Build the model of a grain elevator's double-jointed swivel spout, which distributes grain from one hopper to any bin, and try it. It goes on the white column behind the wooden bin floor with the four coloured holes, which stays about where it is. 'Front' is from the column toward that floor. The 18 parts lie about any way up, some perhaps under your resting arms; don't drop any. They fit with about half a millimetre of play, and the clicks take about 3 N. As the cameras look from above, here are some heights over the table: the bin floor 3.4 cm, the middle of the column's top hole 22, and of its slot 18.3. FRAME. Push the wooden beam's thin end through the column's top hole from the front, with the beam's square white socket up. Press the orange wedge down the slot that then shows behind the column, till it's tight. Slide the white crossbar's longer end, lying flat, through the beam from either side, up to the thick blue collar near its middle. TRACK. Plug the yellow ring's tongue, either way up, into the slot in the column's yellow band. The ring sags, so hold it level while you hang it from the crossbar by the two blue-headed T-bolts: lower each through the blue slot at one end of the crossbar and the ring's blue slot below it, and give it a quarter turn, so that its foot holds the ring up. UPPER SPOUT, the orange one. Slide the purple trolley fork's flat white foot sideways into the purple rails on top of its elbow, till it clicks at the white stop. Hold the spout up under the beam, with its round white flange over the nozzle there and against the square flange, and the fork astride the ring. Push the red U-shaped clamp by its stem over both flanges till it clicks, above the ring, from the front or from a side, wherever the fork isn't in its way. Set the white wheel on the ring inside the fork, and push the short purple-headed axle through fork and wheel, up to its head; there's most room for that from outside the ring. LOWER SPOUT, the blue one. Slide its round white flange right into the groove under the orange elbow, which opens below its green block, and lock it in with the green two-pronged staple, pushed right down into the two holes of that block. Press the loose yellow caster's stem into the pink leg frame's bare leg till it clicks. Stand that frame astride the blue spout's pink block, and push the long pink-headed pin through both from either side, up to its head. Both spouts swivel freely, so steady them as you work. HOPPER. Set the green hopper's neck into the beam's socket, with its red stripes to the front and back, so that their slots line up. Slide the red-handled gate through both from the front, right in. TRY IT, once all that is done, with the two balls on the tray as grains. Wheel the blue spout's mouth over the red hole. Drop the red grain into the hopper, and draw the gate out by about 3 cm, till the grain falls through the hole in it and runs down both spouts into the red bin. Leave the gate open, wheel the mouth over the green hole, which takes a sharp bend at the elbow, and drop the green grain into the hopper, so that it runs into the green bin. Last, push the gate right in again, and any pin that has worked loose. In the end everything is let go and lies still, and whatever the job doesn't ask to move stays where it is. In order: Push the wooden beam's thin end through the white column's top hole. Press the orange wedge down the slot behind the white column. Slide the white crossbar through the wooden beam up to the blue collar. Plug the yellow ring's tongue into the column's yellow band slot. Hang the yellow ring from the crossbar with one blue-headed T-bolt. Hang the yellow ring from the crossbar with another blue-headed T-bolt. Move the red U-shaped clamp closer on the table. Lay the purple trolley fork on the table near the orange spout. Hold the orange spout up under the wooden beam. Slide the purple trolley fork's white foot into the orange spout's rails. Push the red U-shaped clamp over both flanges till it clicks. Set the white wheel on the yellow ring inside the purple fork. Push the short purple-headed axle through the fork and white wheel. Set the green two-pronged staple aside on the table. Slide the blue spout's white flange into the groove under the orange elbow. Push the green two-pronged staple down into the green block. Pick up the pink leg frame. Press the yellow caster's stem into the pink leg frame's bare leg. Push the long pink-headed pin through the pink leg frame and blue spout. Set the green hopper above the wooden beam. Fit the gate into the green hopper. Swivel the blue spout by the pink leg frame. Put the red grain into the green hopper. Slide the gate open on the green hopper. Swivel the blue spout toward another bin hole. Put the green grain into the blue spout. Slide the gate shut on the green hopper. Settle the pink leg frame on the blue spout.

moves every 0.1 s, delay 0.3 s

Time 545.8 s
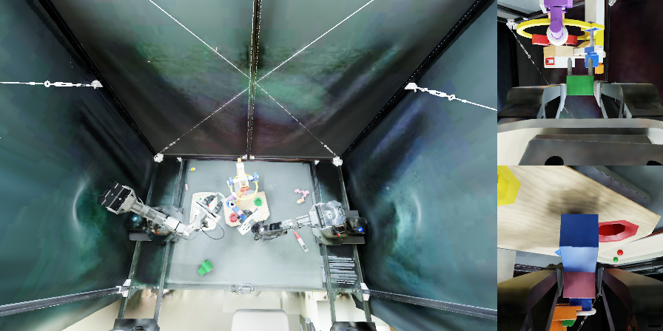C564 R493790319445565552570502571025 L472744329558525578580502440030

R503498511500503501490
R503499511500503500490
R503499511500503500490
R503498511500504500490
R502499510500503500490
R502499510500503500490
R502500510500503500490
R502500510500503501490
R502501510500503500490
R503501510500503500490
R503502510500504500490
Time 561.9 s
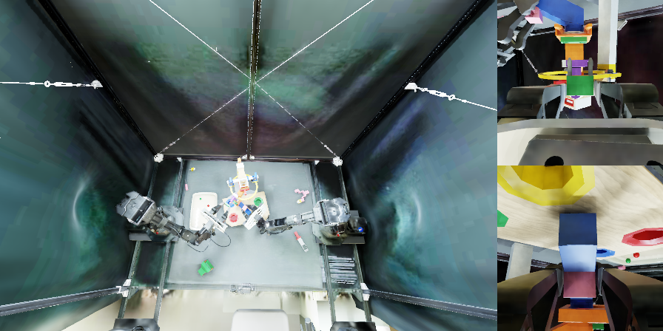C564 R500791326444563554567496574026 L479765323557524578580502440030

L508502509
L506500509
L505498510
L505498510
L505499511
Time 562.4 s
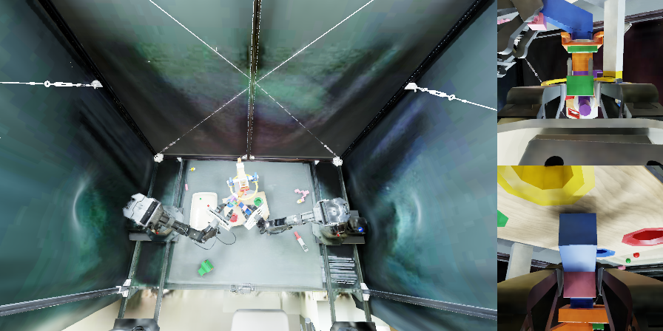C564 R500791326444563554567496574026 L484768326557525578581503441030

L504499510
L502499507
L500498504
L500498503
L500498503
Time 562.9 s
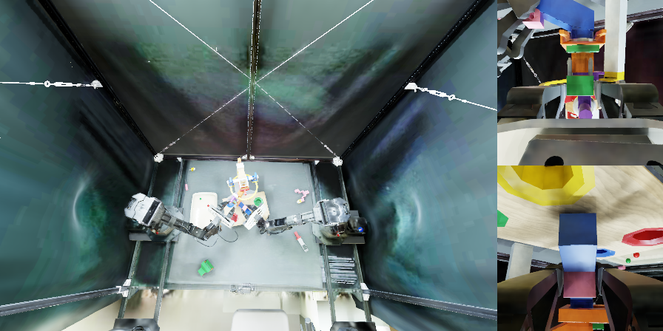C564 R500791326444563554567496574025 L486769329557525578581503441030

L500498503
L500498503
L500499503
L500499502
hold
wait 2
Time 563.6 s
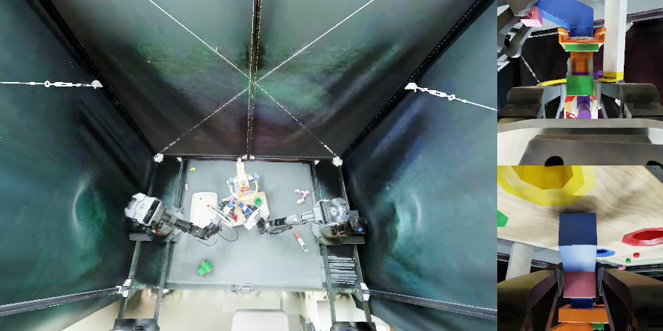C564 R500791326444563554567496574026 L486768330556525579581502442030

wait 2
L499500501500501500490
hold
L498502500
L498505500
L498506500
L498506500
L498508500
L498508501
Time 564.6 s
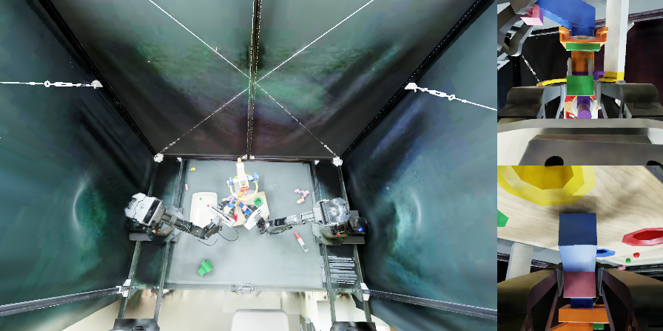C564 R500791326444563554567496574026 L486768330557525579581500441030

L498508501
L498508501
L498508500
L497508501
L497507501
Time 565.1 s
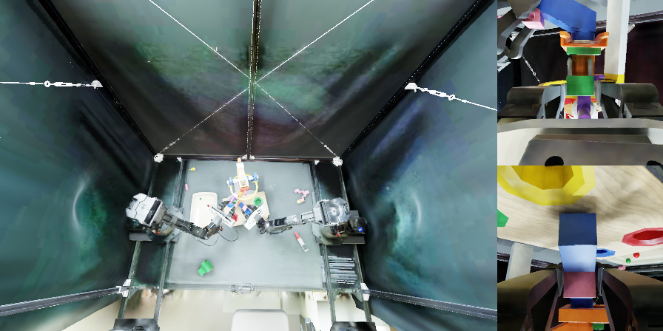C564 R500791326444563554567496574026 L486770330557525578581500441030

L498508501
L498507501
L498506500
L498506499
L498506499
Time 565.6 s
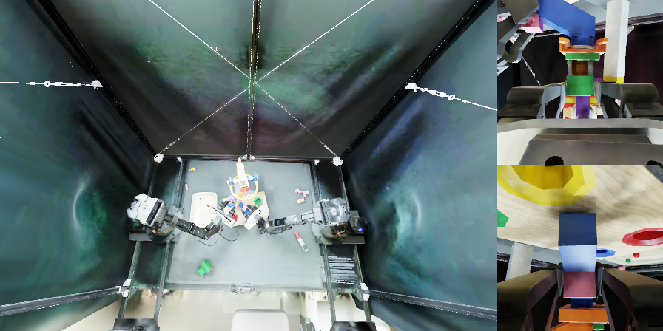C564 R500791326444563554567496574026 L486771330557524579581500441030

L499504499
L499503499
L499502499
hold
hold
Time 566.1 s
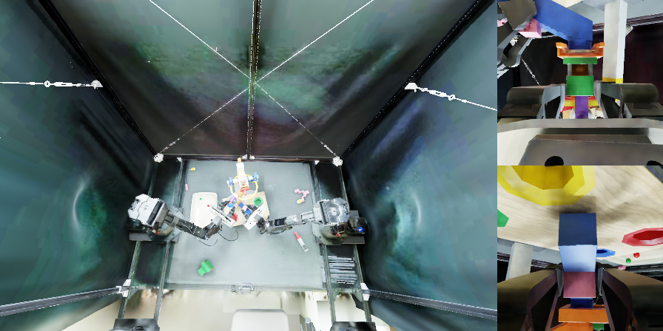C564 R500791326444563554567496574026 L486772330557525579581501441030

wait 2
L500501500
L501502501
L501504501
L501505500
L501504500
L501504500
L501503500
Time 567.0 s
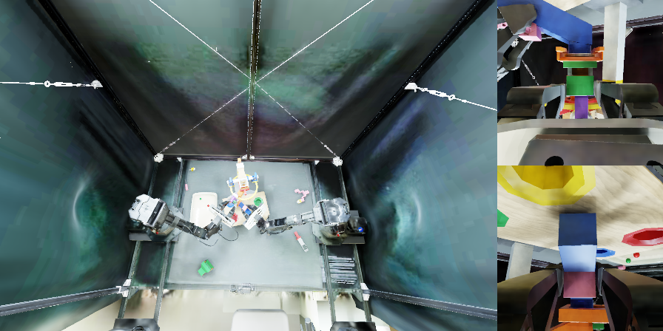C564 R500791326444563554567496574026 L486773330557525579581501441030

L501503500
L501503500
L500503501
L501503500
L501503501
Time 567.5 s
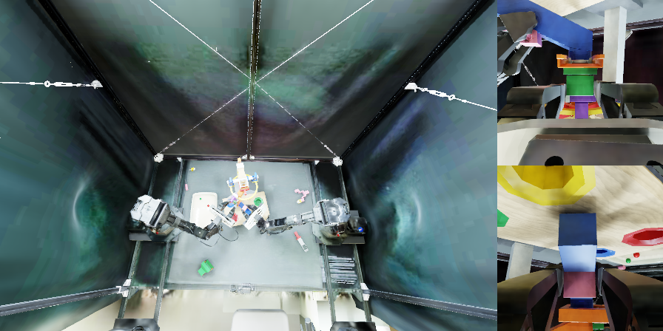C564 R500791326444563554567496574026 L486775330556525579581501441030

L501503500
L500502500
L500502500
L500503500
L500503500
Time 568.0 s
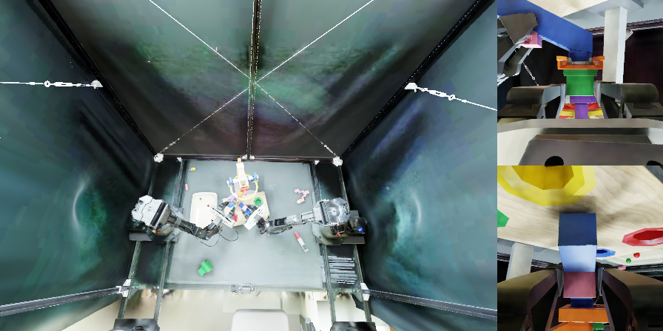C564 R500791326444563554567496574026 L486775330557524579581501441030

L501502500
L500502501
L500502501
hold
L500502501
L500500500500500500514
L500498499500500500510
L499498500500500500508
L500496500
L501495499
L501494500
L501495499
L501495499
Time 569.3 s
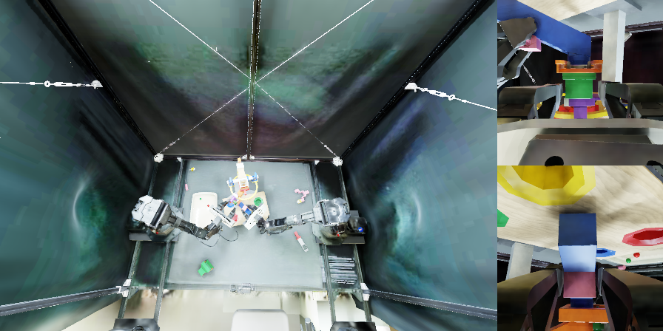C564 R500791326444563554567496574026 L486776330556525579581501441038

L501494500
L501495499
L501496500
L501498499
L501498499
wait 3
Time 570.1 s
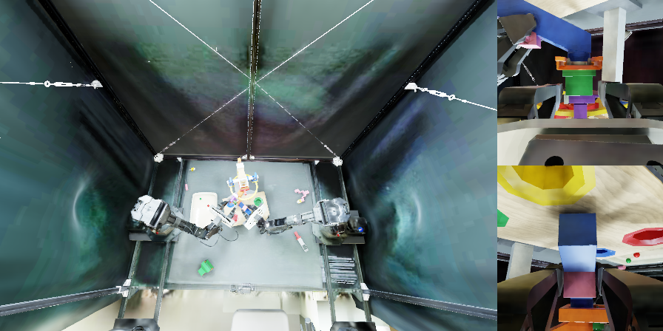C564 R500791326444563554567496574026 L486775330557525579581501441038

hold
R500500499500500500514
R500501498500500500510
R499501497500500500507
R497503489500497499500
R495503485500496499500
R495503484499495499500
R494503483499495499500
R494503484500495500500
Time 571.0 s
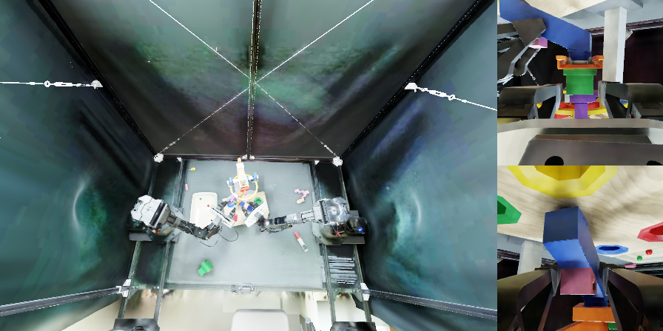C564 R501790330446562557571496571034 L486775330557525579581501441038

R495502486500495500500
R496502489500496500500
R498503494
R499502497
R500502499
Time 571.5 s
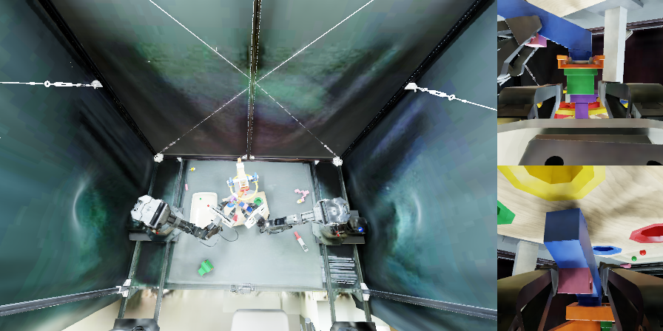C564 R500790327445562556569496573034 L486775330557525579581501441038

R500502499
R500502500
hold
hold
hold
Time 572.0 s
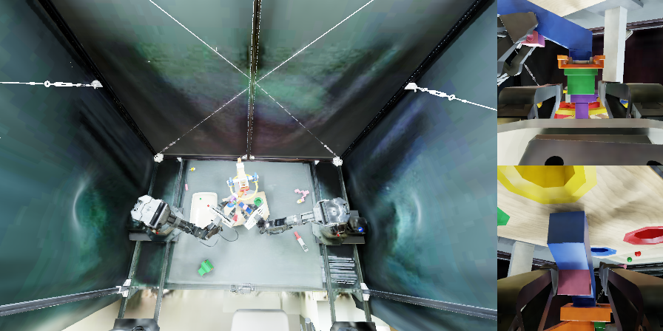C564 R500791326444562555568496574034 L486775330557525579581501441038

hold
R504495497 L496499495
R508491492 L491497489
R515484486499502500500 L483496489498496499500
R520478483498503501500 L477498492497492499500
R520482489495508503500 L470503502495487499500
R519488495493513505500 L467506508494484499500
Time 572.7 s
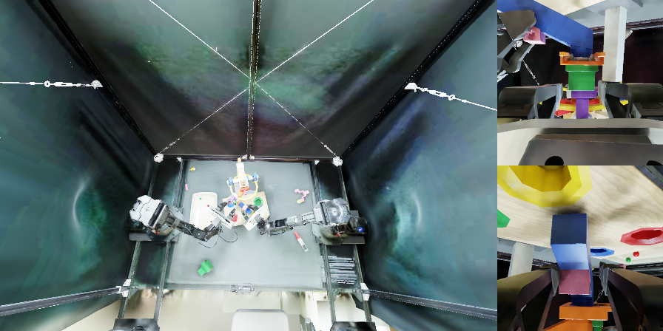C564 R501790324444562555568497573034 L484774328556525579581499442038

R518495501491517505500 L463507511493481498500
R518499503490519506500 L460509511492479498500
R516500502490519506500 L461510512492478499500
R514498501490519507500 L464510514492478499500
R513498500490519507500 L467510515492477499500
